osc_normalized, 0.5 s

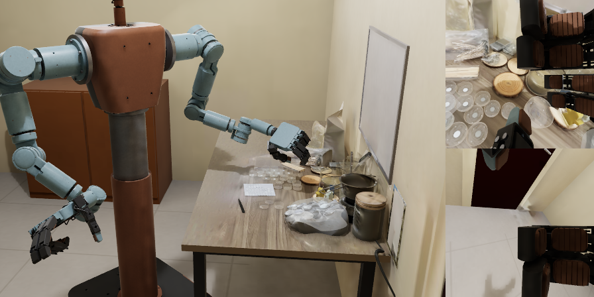R 465 -454 178, 67 23 -70, -21 97 11, 144, tips -79 -43 124, -125 -203 92, -101 -217 86, -14 -82 62, 5 -92 53. L 378 556 126, -7 55 -83, 93 33 14, 37, tips -70 76 105, -76 126 112, -51 131 109, -12 82 61, 8 91 52. Base. Head 49 46. Camera 1498 -897 840, -69 64 -34, 68 73 0

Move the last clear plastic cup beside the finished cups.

[0.000, 0.000, 0.000, 0.000, 0.000, 0.000, -0.99, 0.000, 0.000, 0.000, 0.000, 0.000, 0.000, 0.000, 0.000, 0.000, 0.000, 0.000, 0.000, 0.000, 0.000, 0.000, -0.055, 0.080, -0.140, -0.003, 0.007, -0.003, 0.51, 0.000, 0.000, 0.000, 0.000, 0.000, 0.000, 0.000, 0.000, 0.000, 0.000, 0.000, 0.000, 0.000, 0.000, 0.000, 0.000, 0.000, 0.000, 0.000, 0.000]
